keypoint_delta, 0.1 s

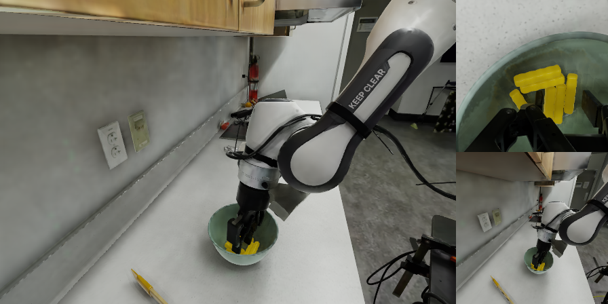R 30 440 376, -18 97 -16, -59 -24 -77, 43. Camera 484, 0 45 89, 100 1 0

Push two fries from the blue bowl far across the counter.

R491503505499501506494499499
